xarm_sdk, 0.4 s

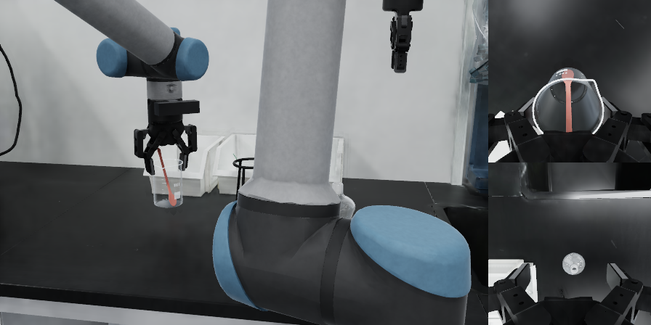R 585 -328 325, 0 0 -100, -100 3 0, 85. L 588 153 98, -1 0 -100, -64 77 1, 65. Camera -535 -212 411, 95 16 -25, 17 -99 0
right.set_servo_cartesian([585.3, -327.8, 324.8, 179.8, 0.0, -91.7])
right.set_gripper_position(847)
left.set_servo_cartesian([588.5, 153.2, 98.3, 179.4, -0.2, -140.0])
left.set_gripper_position(647)

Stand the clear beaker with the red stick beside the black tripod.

right.set_servo_cartesian([585.3, -327.7, 324.6, 179.8, 0.0, -91.7])
right.set_gripper_position(849)
left.set_servo_cartesian([577.2, 154.8, 85.4, 179.5, -0.3, -145.9])
left.set_gripper_position(248)
